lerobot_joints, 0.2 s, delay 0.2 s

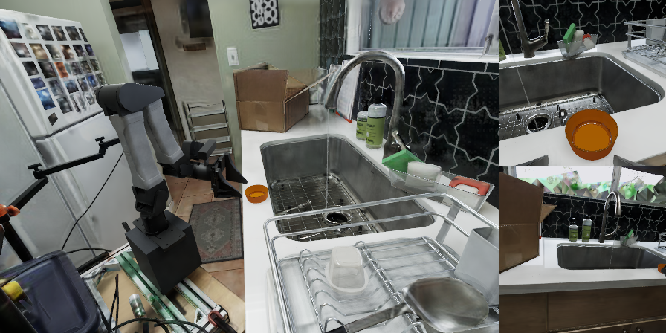R joints 14 91 10 50 70 33, 263 -93 276, 50 -85 -18, -87 -50 -5, 74. Camera -195 -624 687, 62 65 -43, 67 -73 -13
{"j1.pos": 13.6, "j2.pos": 91.3, "j3.pos": 10.1, "j4.pos": 49.6, "j5.pos": 70.5, "j6.pos": 32.9, "grip.pos": 100}

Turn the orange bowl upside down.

{"j1.pos": 9.4, "j2.pos": 104.1, "j3.pos": 9.9, "j4.pos": 68.2, "j5.pos": 69.9, "j6.pos": 24.1, "grip.pos": 99}
